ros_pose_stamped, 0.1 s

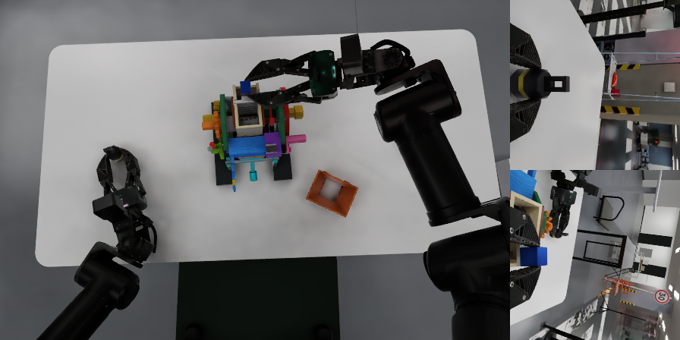R 554 0 240, -2 97 -25, 98 6 16, 24. L 478 353 22, 90 34 -26, 35 -94 0, 36. Camera 284 -8 867, 17 1 -99, -3 -100 -1
right_pose: {position: {x: 0.5538, y: 0.0001, z: 0.2402}, orientation: {x: -0.504, y: -0.608, z: -0.466, w: 0.400}}
right_gripper: {position: 0.0240}
left_pose: {position: {x: 0.4779, y: 0.3530, z: 0.0215}, orientation: {x: -0.782, y: -0.140, z: -0.597, w: 0.109}}
left_gripper: {position: 0.0359}

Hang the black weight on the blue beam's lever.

right_pose: {position: {x: 0.5561, y: -0.0005, z: 0.2370}, orientation: {x: -0.518, y: -0.597, z: -0.449, w: 0.417}}
right_gripper: {position: 0.0108}
left_pose: {position: {x: 0.4769, y: 0.3490, z: 0.0537}, orientation: {x: -0.780, y: -0.139, z: -0.601, w: 0.107}}
left_gripper: {position: 0.0234}
